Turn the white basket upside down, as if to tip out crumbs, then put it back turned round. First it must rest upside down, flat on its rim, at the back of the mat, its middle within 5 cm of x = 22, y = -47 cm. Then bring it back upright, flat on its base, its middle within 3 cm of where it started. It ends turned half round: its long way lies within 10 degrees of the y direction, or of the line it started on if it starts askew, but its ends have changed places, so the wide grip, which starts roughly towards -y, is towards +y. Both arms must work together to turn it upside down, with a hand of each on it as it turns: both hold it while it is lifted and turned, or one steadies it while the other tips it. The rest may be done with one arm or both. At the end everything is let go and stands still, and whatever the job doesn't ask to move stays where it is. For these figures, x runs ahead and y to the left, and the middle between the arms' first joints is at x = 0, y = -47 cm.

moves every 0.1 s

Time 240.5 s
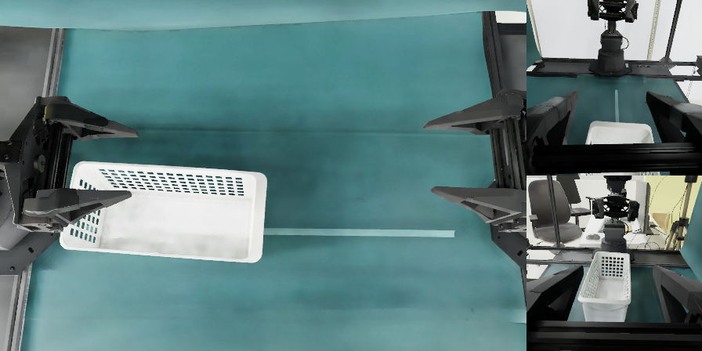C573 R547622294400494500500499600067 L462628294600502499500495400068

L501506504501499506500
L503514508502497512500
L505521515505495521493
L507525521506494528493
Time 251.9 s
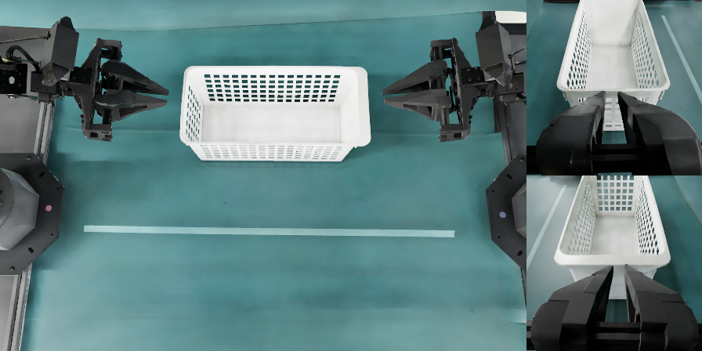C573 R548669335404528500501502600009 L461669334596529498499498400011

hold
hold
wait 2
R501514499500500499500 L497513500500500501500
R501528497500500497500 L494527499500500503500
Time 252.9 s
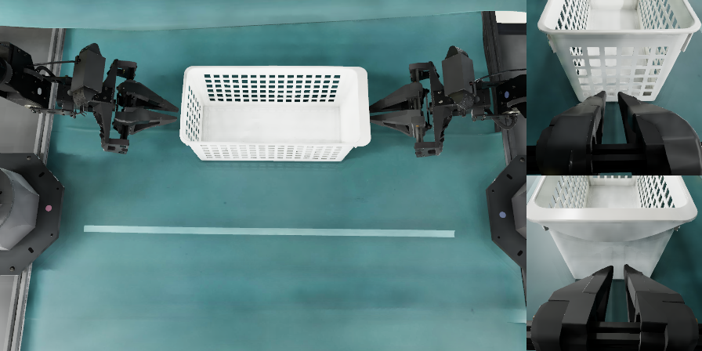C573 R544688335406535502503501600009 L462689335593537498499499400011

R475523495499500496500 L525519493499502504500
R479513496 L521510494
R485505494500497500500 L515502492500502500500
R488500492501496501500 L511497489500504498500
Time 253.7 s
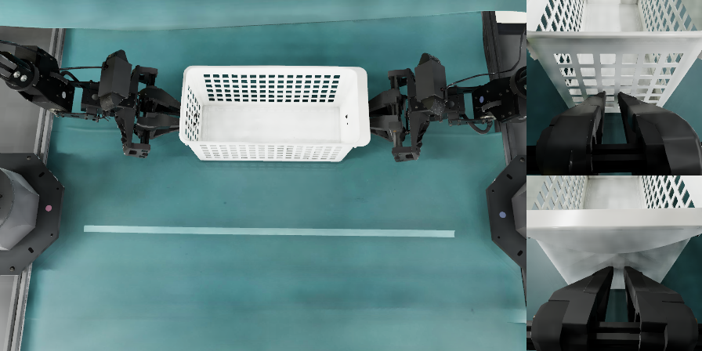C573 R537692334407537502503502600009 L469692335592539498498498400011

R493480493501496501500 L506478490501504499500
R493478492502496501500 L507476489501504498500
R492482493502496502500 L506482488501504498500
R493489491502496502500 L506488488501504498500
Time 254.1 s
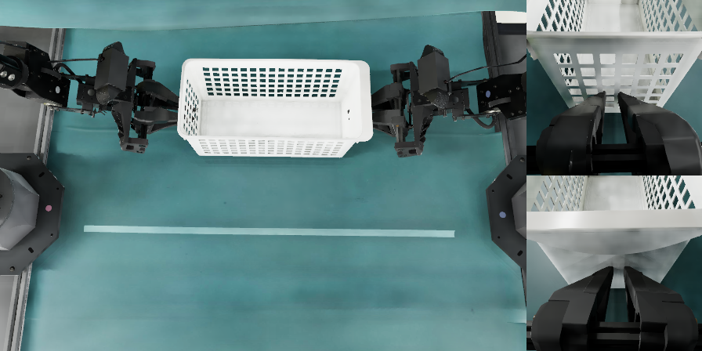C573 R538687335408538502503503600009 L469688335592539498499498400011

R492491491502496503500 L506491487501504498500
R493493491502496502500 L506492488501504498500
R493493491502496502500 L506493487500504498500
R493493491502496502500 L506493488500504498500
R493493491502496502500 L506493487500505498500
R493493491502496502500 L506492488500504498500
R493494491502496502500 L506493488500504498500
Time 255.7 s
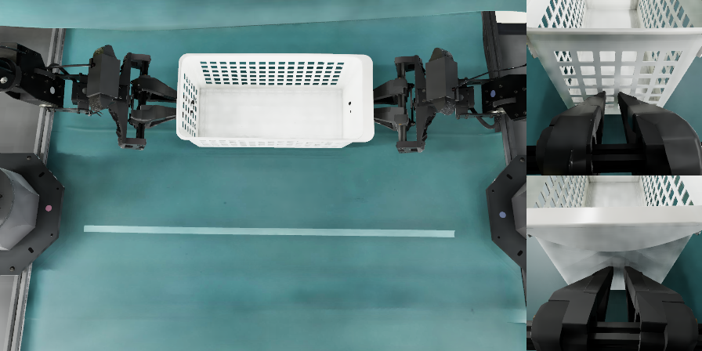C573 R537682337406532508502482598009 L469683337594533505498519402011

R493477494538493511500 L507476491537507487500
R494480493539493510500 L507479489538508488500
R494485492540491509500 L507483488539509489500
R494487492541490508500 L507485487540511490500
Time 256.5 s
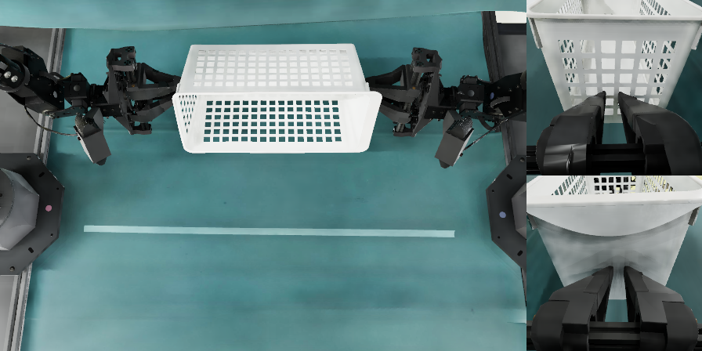C573 R538672340401504510499405530009 L469673340600504509498596471011

R494492497544487502500 L507490493543514497500
R494494497544486501500 L506491494543514498500
R493495497544486499500 L506493493543514499500
R493496497544487498500 L506494494543514500500
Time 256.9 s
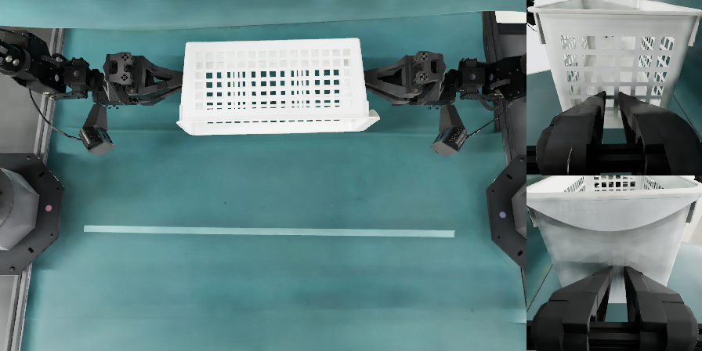C573 R538669342400501500499403474009 L469671342600501497499596527011

R494498496544487496500 L506496495543512502500
R494498496545488495500 L506497496544511503500
R494498497546489494500 L506497495545510505500
R494498499546491494500 L506497495545510506500
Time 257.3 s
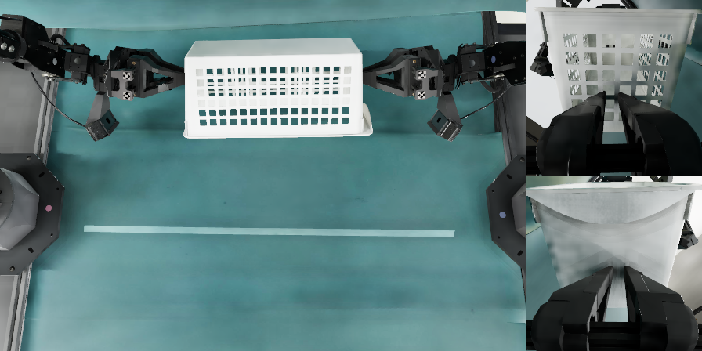C573 R538670343401511492498432427009 L469672344599511490500568573011

R494501498545491492500 L506499496545509507500
R493502498545492490500 L505500497545508508500
R493510497544493488500 L506508495543507511500
R493516495542494486500 L506515493542506512500
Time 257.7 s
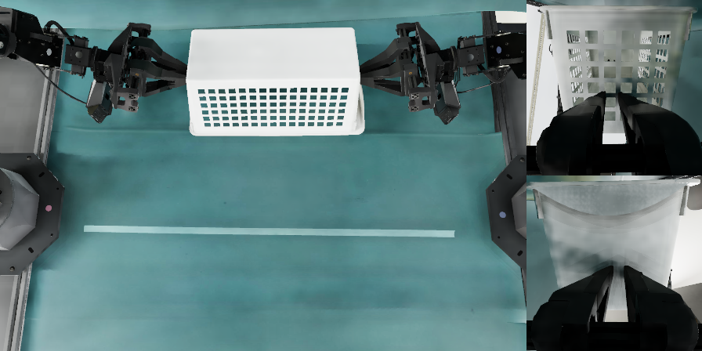C573 R538673345403526495498473404009 L469674346596525493501525597011

R494522493527496489500 L506521491527505510500
R494525490513497492500 L506523488512503507500
R495522490504497496500 L505520487503502504500
R496520490500497497500 L504518488499502503500
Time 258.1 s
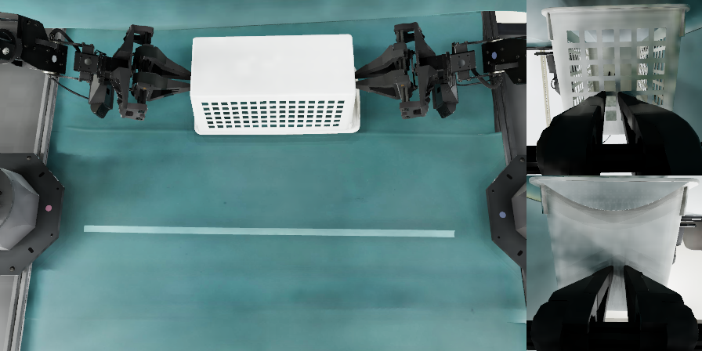C573 R538680347407536502498499400009 L469681347593536500500500600011

R499514492499498498500 L501511490498502502500
R502510495499499498500 L498507493499501502500
R508506495 L491503494
R514506495 L486503494
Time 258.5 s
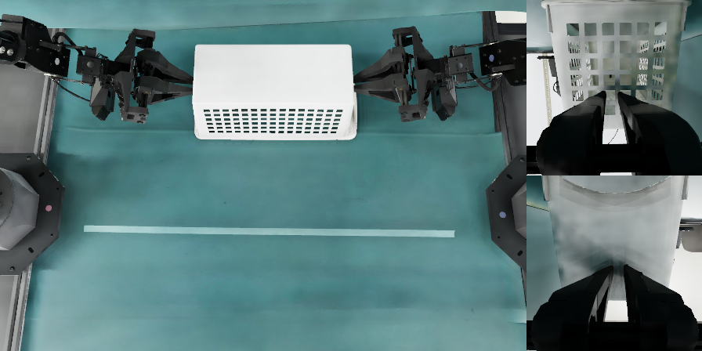C573 R539683346407538501498498400009 L468684347593537499501501600011

R512505495 L488502495
R507503496 L493500495
R503503494 L497500493
R502502494 L497500492
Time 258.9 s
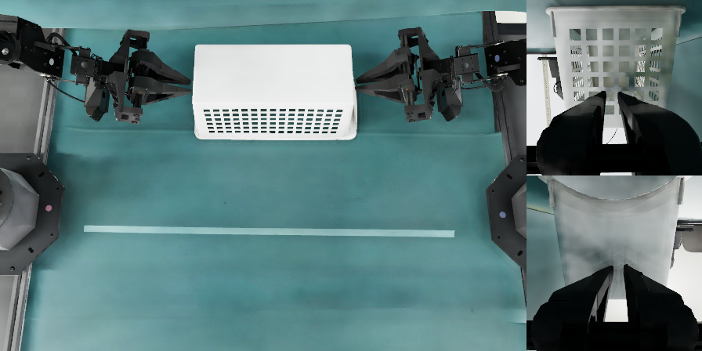C573 R541683346408538501498497400009 L466684347593538499501501600011

R502502494 L498500493
R501501496 L498499494
L498499496
L499500496
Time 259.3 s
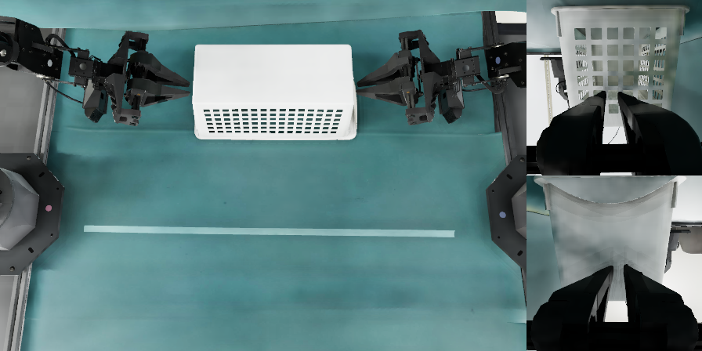C573 R541684345408538500499497400009 L466684346593538498501501600011

hold
hold
hold
hold
R495506505501501500500 L505505506
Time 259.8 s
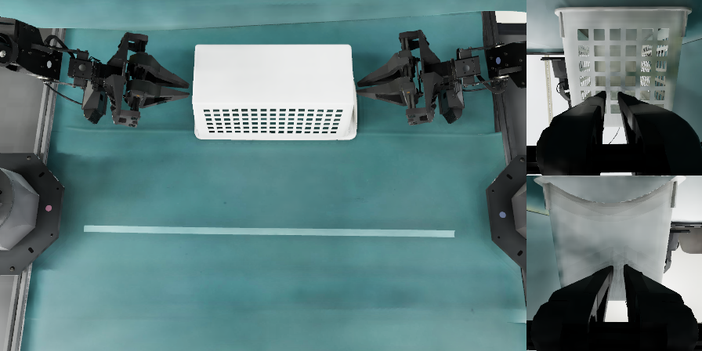C573 R541684345408538501499498400009 L466685345592538498501501600011

R489510509 L510510511499501500500
R488510507 L511508510
R488506505 L511504506
R488500499500499501500 L513498497501503499500
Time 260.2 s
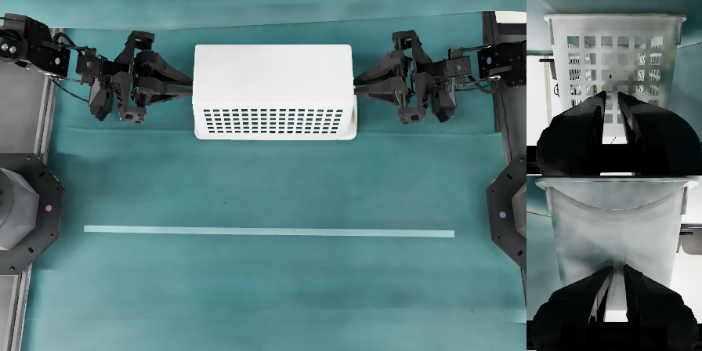C573 R539685346408538501498499400009 L468686347592538497502502600011

R486497493499497502500 L515495492501505498500
R488496493500496502500 L512495493501504498500
R490495495500497502500 L510494495501503498500
R490489495500497501500 L510488496500503498500
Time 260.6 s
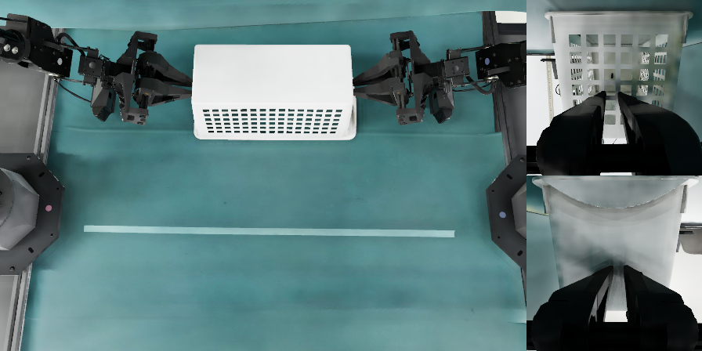C573 R538685346407538501498499400009 L469686347592538497503502600011

R490483495500497502500 L510482495500503498500
R490479496501497502500 L510478495502504498500
R490477497501497502500 L510477496503504498500
R490483496501497502500 L510483496503504498500
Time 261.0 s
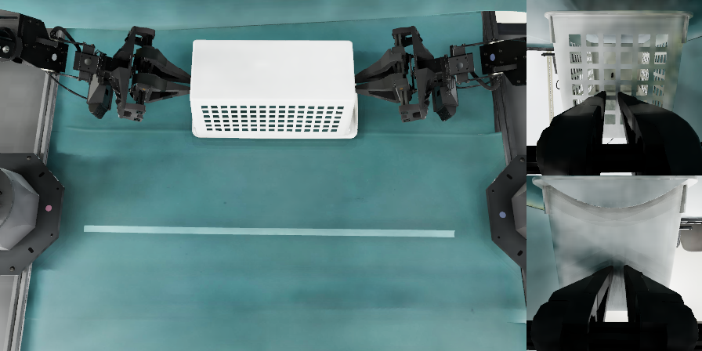C573 R538681345408538500499497400009 L469682346592538496503504600011

R491488497502497502500 L510488498502503498500
R490492497502497502500 L510492497502503499500
R490493498501498502500 L510492498502502498500
R490493498501498501500 L510492498502503498500
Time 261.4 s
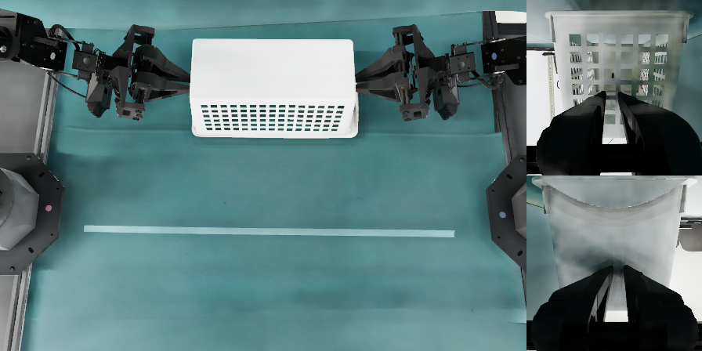C573 R538680345408538500499497400009 L469681346592538495504503600011

R490492498501498502500 L510493498502502498500
R491493498502497502500 L510493498502502498500
R490493498501497502500 L510493498502503498500
R491493498501498502500 L510493497502503498500
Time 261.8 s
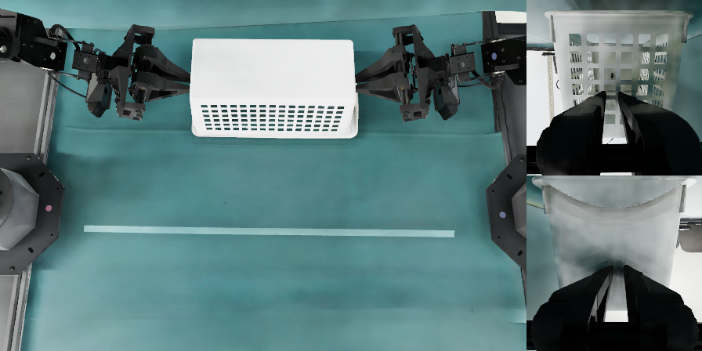C573 R538680345408539500499497400009 L469681346592538496503503600011

R490492498501498502500 L510493497502503498500
R490493498501498502500 L510493497502503498500
R490492498501498502500 L510493497502503498500
R490492498501498502500 L510492498502502498500
R490486497495498505500 L509486497495502496500
R491480496489498507500 L509480496489502494500
R491477496476499510500 L510477494476501491500
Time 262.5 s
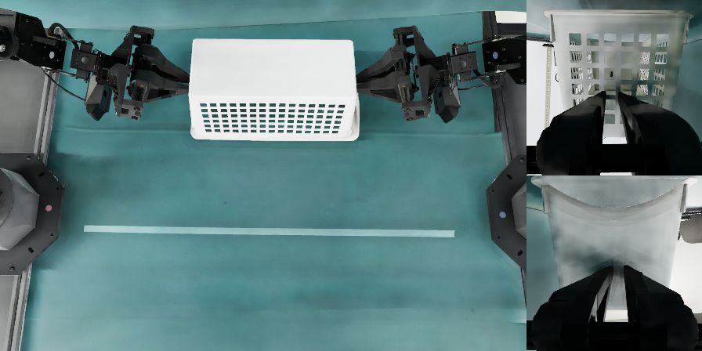C573 R538679344407537497499490401009 L469679345593537493503511599011

R491478495465500512500 L509478495466500489500
R491483495459501513500 L509482494460499489500
R492489493457502512500 L508487493457498490500
R492491494456503510500 L509489493457497491500
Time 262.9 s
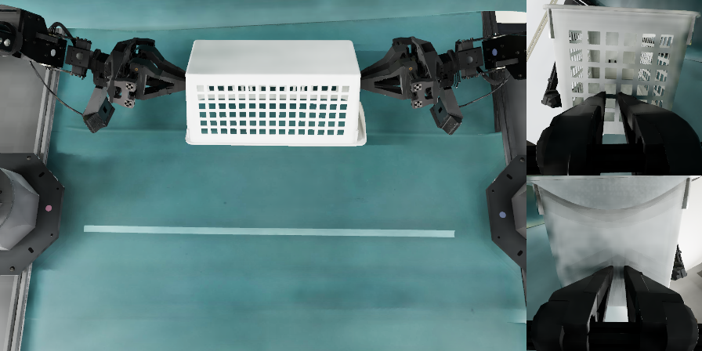C573 R538673343403519488498440420009 L469674343597519484501561579011

R492493494455504509500 L509491493456495493500
R492495492455505507500 L508494491456494494500
R492498488454505506500 L508497489455494496500
R492500486453505504500 L507499487454495498500
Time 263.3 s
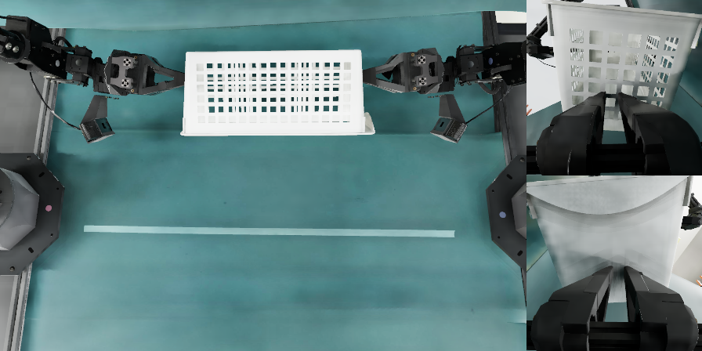C573 R538670343401506491498410457009 L470672343599506488500590543011

R492503484453504503500 L507500487454494499500
R492504484453505502500 L507503486454494500500
R493504485453506501500 L508503484455494501500
R493505484453505499500 L508505484454494502500
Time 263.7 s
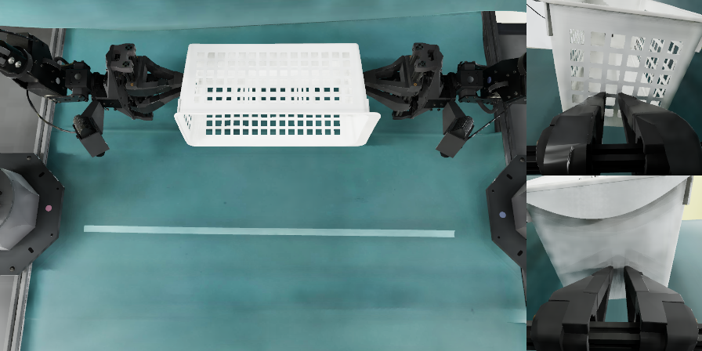C573 R538671341400502502499402520009 L469672341600502500498598479011

R492505484454505498500 L507505484455495503500
R492505485455504497500 L507505483456496505500
R492505485455504497500 L507505484456497506500
R492506486456503495500 L508507484457498507500
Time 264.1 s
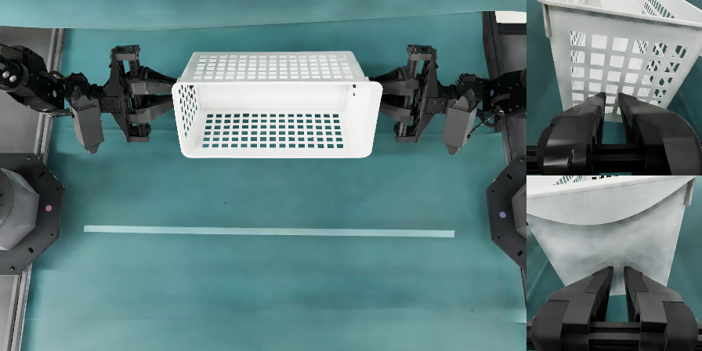C573 R538674340401509509500429570009 L469675339599510508499570429011

R492507486457502494500 L508509485458498508500
R492510486458501492500 L508511485460499509500
R492512486459500491500 L508511486462500510500
R492519488462499490500 L508517488464501512500
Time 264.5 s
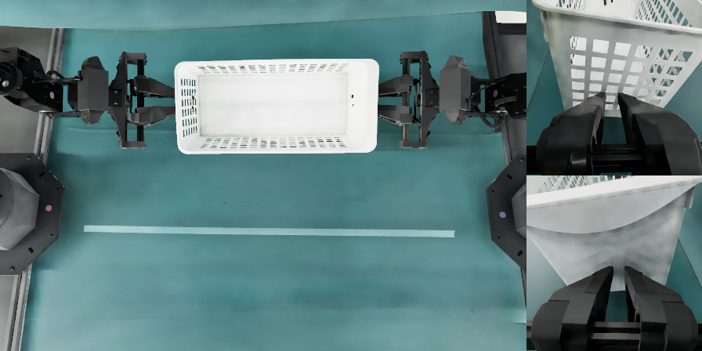C573 R538680337403525506500476597009 L469680336597526505499523403011

R491523492466499489500 L508523492467502513500
R492524498479499491500 L508524497481502509500
R493526502490499493500 L507525501492503506500
R494522503497499497500 L506520502499502503500
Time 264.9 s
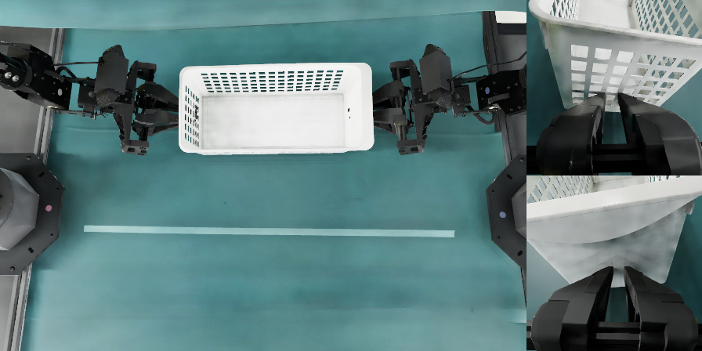C573 R538688336407536499499501600009 L469689335593537497498498400011

R495518504 L505516503
R498511506499501500500 L502510504501500500500
R502507507499502499500 L499506506500499501500
R513502506499502500500 L486494503
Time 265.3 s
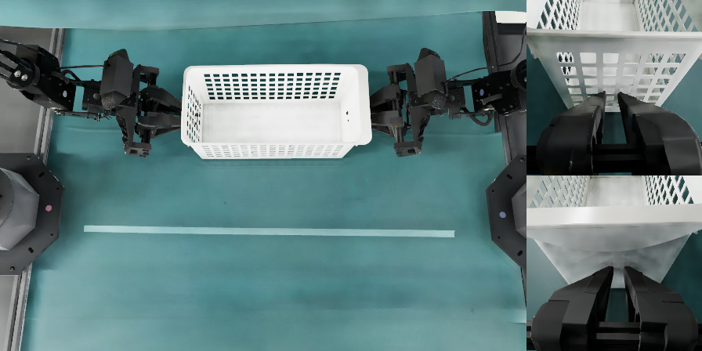C573 R538692336407538499500501600009 L469692335592539497498498400010

R523499505499502502500 L472485499
R536485501499501503518 L473453497
R542470498499501505518 L481428496
R538454497499500505530 L496431496515496503500
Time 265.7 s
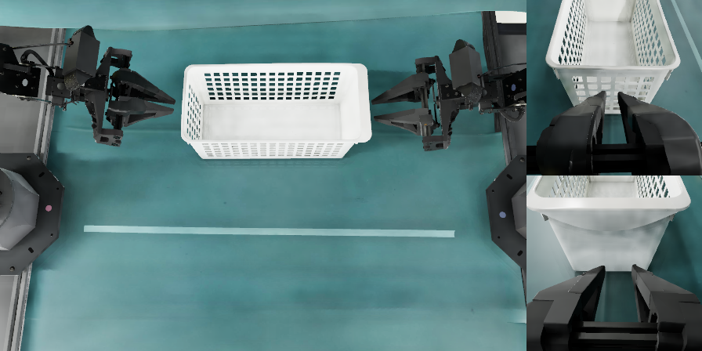C573 R550685337406534501501501600030 L461675335592539500501499400010

R530447495499500505521 L505447497528491507500
R521443492500499504527 L523467490530491513507
R515443493500499503517 L536476487527492516507
R509455494499499502515 L550485484520493522509
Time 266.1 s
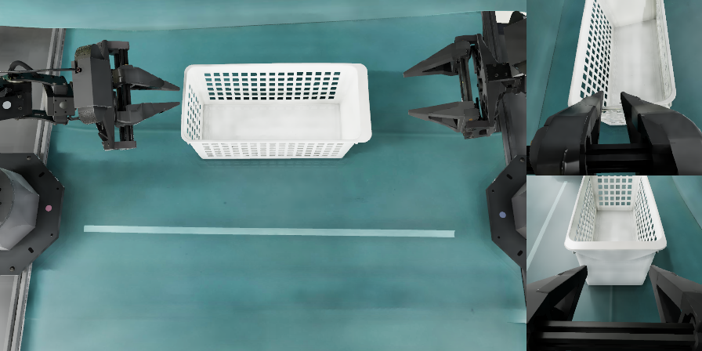C573 R557665335404529500501502600062 L469664332583550523506534406017

R506467498500500502507 L557487486513492524506
R502481502 L542492489506494518500
R500490506 L543498487499492522505
R499496506 L552500486496489528505
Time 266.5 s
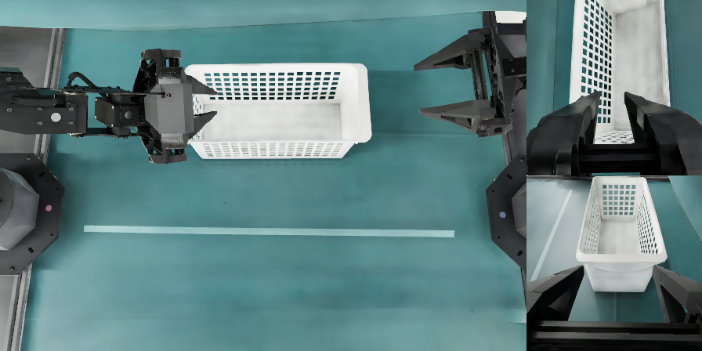C573 R558659333404528500500501600067 L481662328568565534503544410023

R499497508 L559505478490488535508
R499498507 L557506476486488538506
R499497507 L544509481479489537507
R499499506 L533510485475491536505
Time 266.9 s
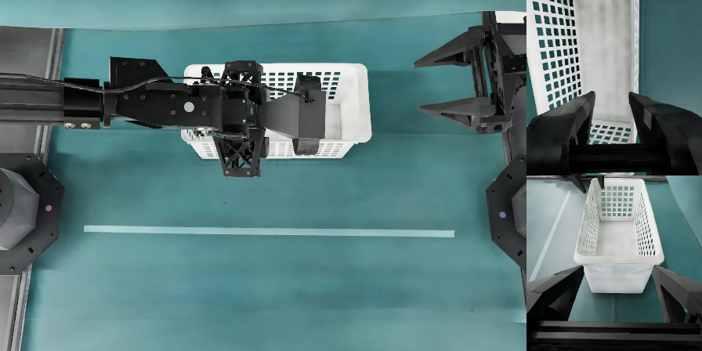C573 R558659334404528500500501600067 L500667320520595525498526403033

R500500503 L520506490478494527500
R500500503 L511502498483496519500
L507497501490498508500
L505494501496499502500
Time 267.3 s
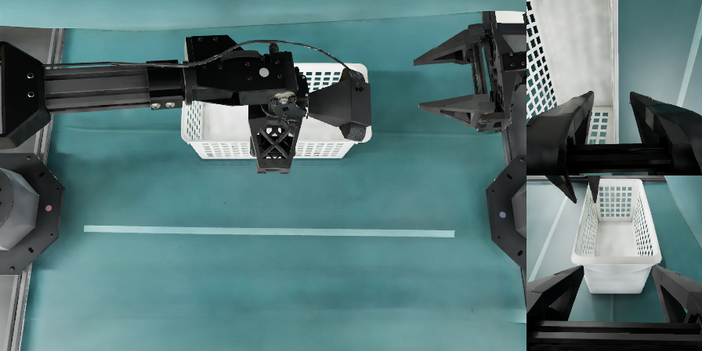C573 R558658335404528501501502600067 L503671318496600507499507400035

L505493501
L505492501
L505492500
L505492501
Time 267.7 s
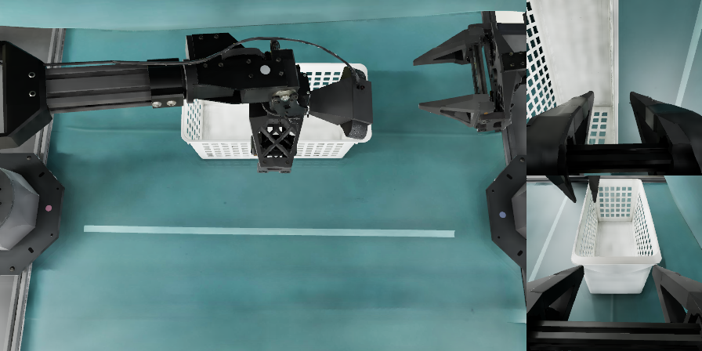C573 R558658335404528501501502600067 L503670318497600506499506400035

L504494501
L503496501
L501498501
hold
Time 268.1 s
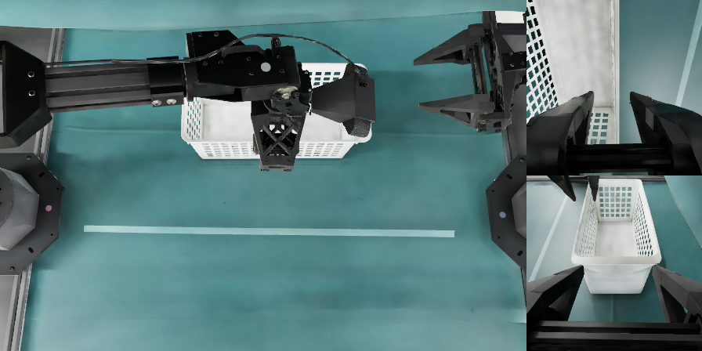C573 R558658335404528501501502600067 L504669319498600506499506400035

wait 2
L499511500
L498521500
L497536500500500501495
L495547500499500502495
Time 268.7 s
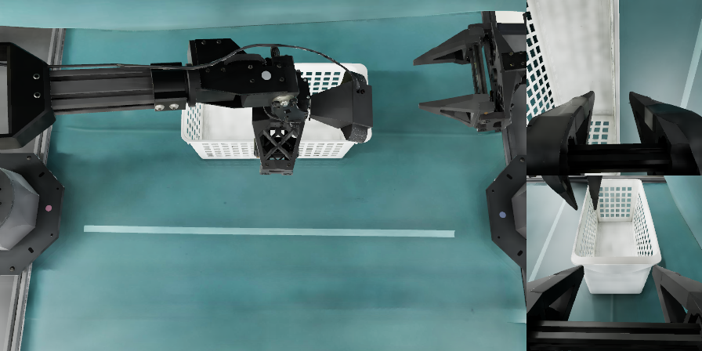C573 R558658335404528501501502600067 L505673319499600507498507400034

L496543500499499501493
L496535500500499501495
L495525500
L495520500
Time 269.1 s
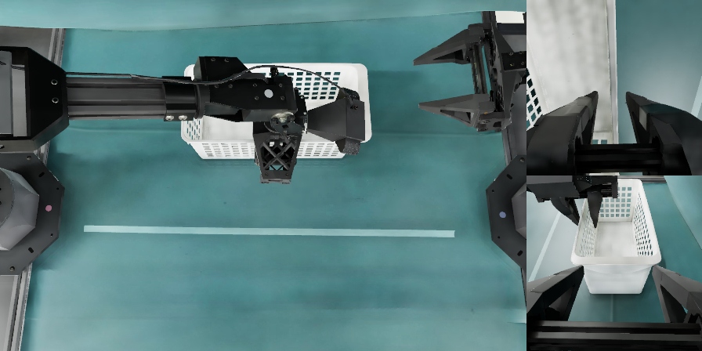C573 R558658335404527501501502600067 L505685319499600507498507400027

L495513499499499501474
L495509500499499502474
L495506500499499502488
L496506500
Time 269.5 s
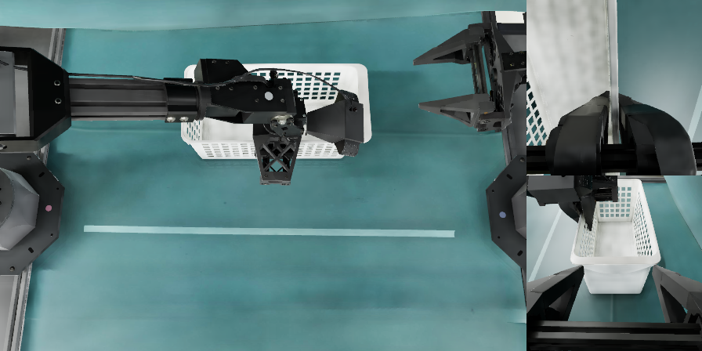C573 R558658335404527501501502600067 L505686319499600507498507400002

L496506500
L495505500
L496494500
L496482501
L497470500
L502461501
